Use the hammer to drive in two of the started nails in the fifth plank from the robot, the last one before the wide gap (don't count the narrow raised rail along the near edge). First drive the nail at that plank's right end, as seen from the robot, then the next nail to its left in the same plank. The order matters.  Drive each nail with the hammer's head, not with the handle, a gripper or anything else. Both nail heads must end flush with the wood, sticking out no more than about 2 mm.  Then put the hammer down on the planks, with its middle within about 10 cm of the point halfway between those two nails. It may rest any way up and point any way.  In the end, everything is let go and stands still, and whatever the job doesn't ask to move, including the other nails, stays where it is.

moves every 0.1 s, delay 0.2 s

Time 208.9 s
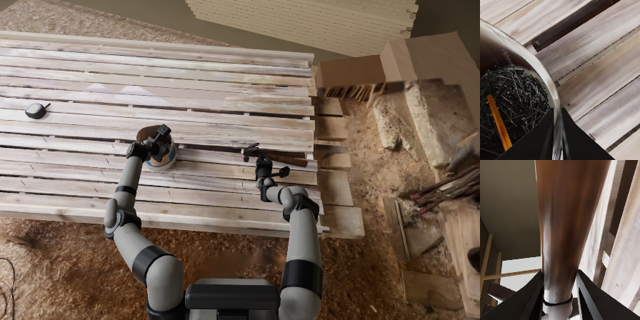C557 R530772431498520598499598480028e545691331 L424767431536581545578500438006e418706324

hold
hold
R502500500
R502500500
hold
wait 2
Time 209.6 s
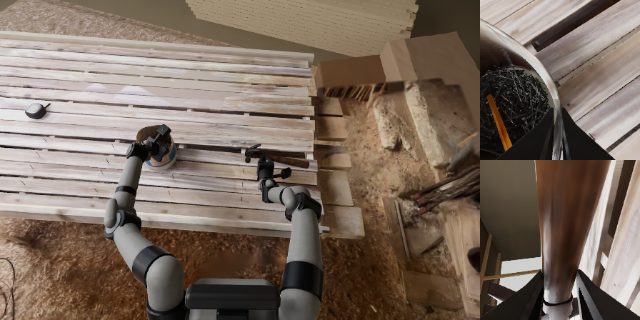C557 R530772430498521598499598479028e546689330 L424767431536581545578500438006e418706324

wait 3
R502500498494503503490
R504500496488506507490
R506499495480511513490
R509499496475515517490
R512502497473517518490e510492498
R513506498473517518490e506502501
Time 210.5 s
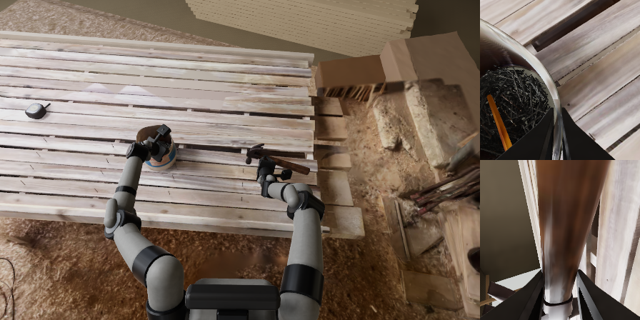C557 R533773428506546589479587456028e547686330 L424767431536581545578500438006e418706324

R515514498473516518490
R514523495472516518490
R504529496477512515490
R494531497483507512490
R486532495490501507490
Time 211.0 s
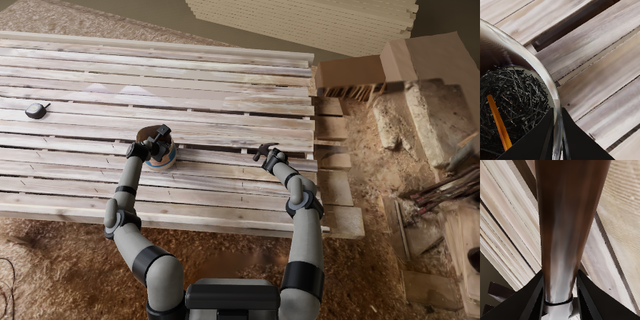C557 R544777429511581558441552438028e544690331 L424767431536581545578500438006e418706324

R485530494495499504490
R487522496498498503490
R488514496498498503490
R490509496498498503490
R492507497499498502490e507499502
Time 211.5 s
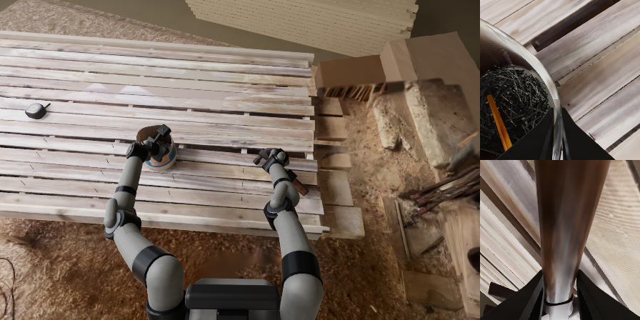C557 R543786429509585552437545437028e533702333 L424767431536581545578500438006e418706324

R492506497499498502490e509498502
R494504497
hold
hold
R497501499
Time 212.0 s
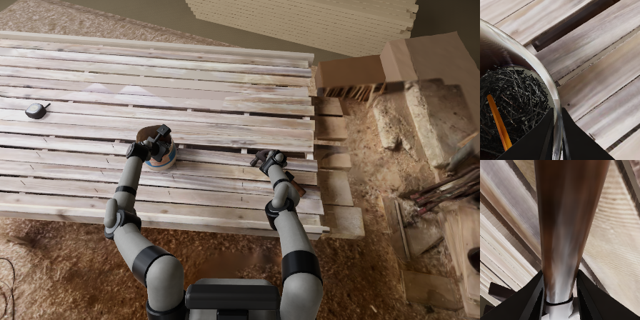C557 R540788429507585552437544435028e533702333 L424767431536581545578500438006e418706324

R497501499
R497501499
R498501499
R498501499
R498501499
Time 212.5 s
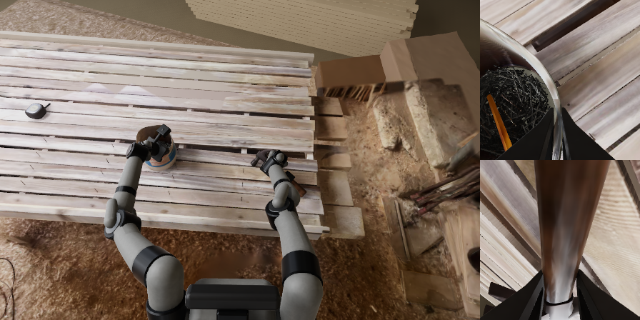C557 R540788429507585552437544436028e533702333 L424767431536581545578500438006e418706324

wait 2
R499501499499500500514 L500500500501500500514
R500501499499500500505 L500500500501500500512
L501498501501500500510
R498505497 L497501499
R498505497 L498501499
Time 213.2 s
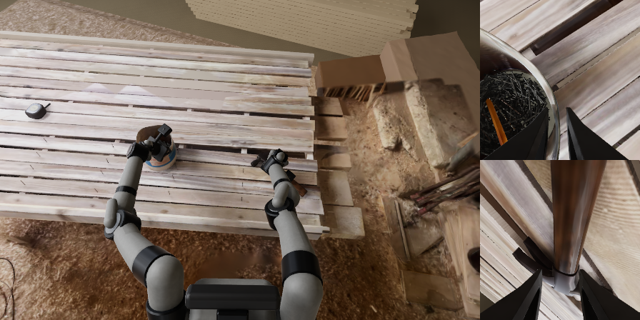C557 R541786430507585552437545436032e533702334 L426766432537581546578500437017e417706324

R499504498 L498500499
R500504498499500500511 L500500500500500500514
R500503498500500500511 L500501500500500500514
R500501500500500500507 L500502499499500500508
hold
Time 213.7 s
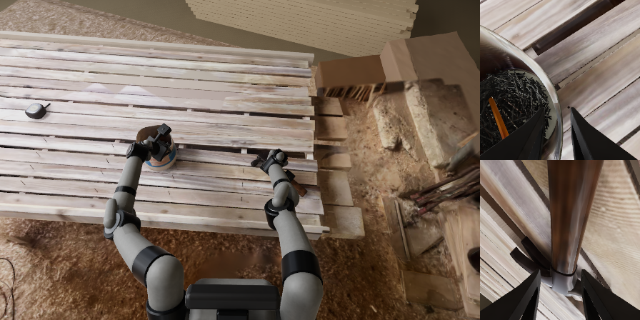C557 R541787429507585551437544436041e532702334 L425766432537581546578500438029e417706323

hold
hold
R498489492 L496491494
R497478485 L492482488
R506455476e550438489 L483470478
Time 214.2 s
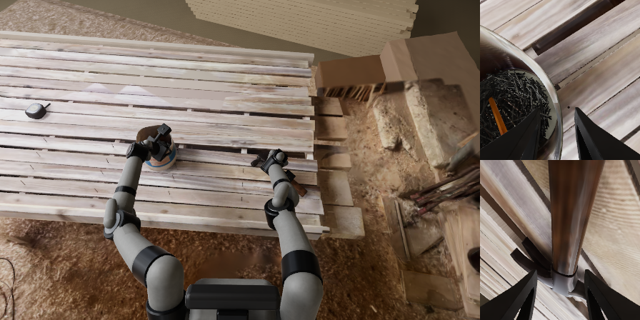C557 R538788428504586551437542434042e536697333 L425765431537581546578499438030e415704321

R514436478503503497500 L476463469
R514439481504503497500 L475467469
R505451483503501498500 L477478472
R503468487 L485490478
R503478491 L492495484
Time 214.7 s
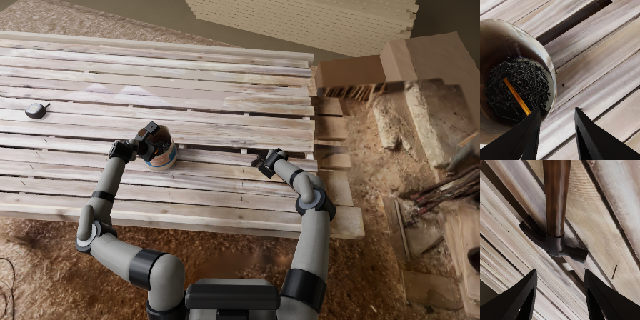C557 R536765415505586551437543435042e552675327 L417748419537580547578501438030e404697311

R503488497 L496499491
R507495500 L498502496
R506498502 L500503498
R506498502 L501503498
R505498502 L501503498
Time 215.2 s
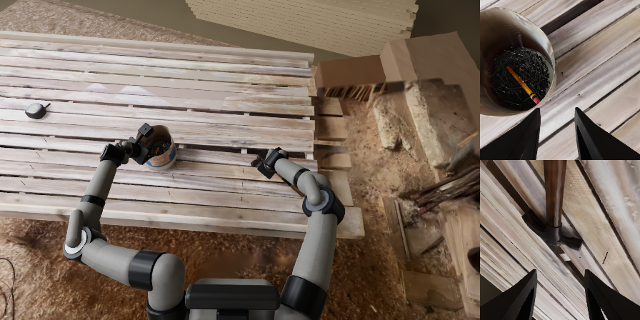C557 R535761412505586551437542434042e554669324 L415746416537580547578501438030e401694307

R505498502 L501503498
R504498501 L501502499
R502499501
hold
hold
hold
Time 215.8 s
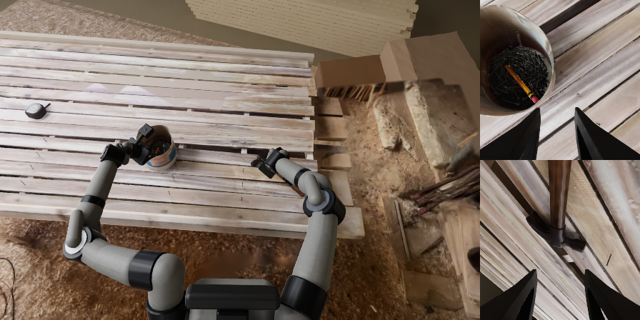C557 R536761412506586551437543435042e554669323 L415746415537581546578500438030e401694307

hold
hold
hold
hold
hold
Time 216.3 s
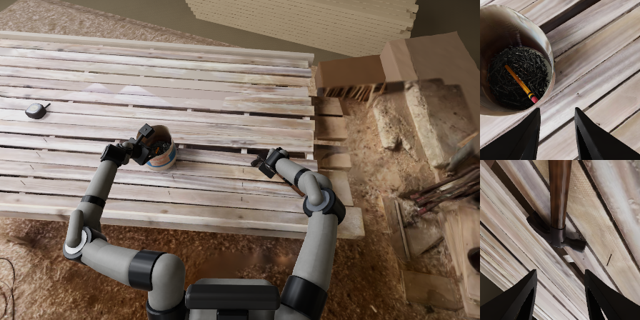C557 R536761412506586551437543435042e554669323 L415746415537581546578500438030e401694307

hold
hold
hold
hold
hold
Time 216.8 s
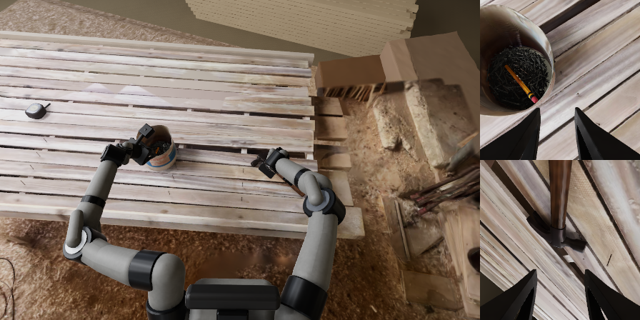C557 R536761412506586551437543435042e554669323 L415746415537581546578500438030e401694307

done
